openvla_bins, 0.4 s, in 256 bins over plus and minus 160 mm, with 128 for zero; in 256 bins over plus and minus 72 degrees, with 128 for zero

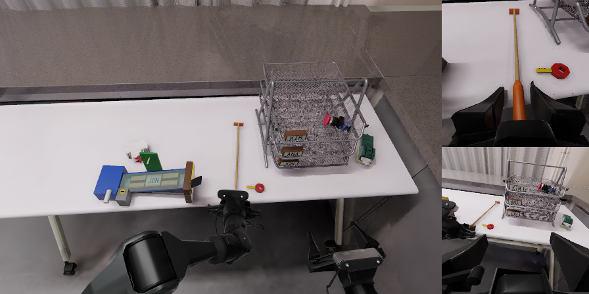R 264 200 615, -12 -67 74, 98 -19 -1, 100. L 44 163 819, 6 -33 94, 100 8 -4, 40. Camera 773, 1 -58 -82

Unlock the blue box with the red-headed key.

128 128 128 128 128 128 255 127 129 129 128 128 128 107
